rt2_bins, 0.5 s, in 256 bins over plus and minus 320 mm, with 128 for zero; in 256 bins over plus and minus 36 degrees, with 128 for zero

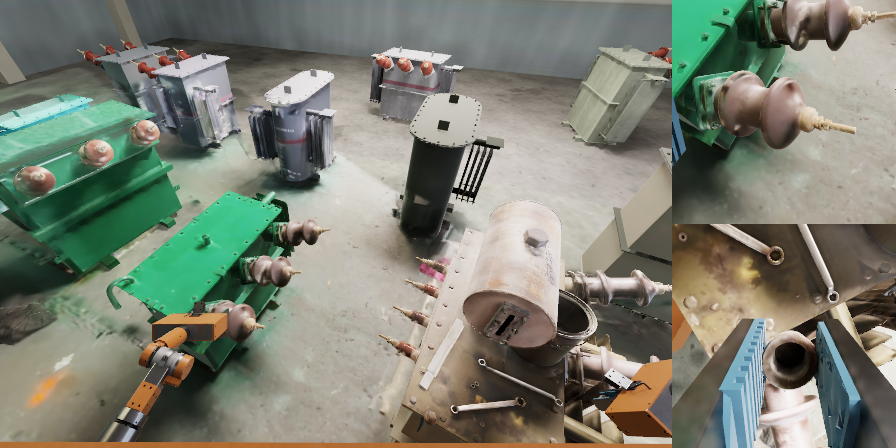R 261 -584 257, 21 5 -98, 54 -84 7, 19. L 522 387 164, 73 0 -69, 1 -100 0, 88. Base. Camera 59 1 969, 73 0 -68, 0 -100 0

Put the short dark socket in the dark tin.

0 174 85 129 98 114 134 255 128 128 128 128 128 128 0 128 128 128
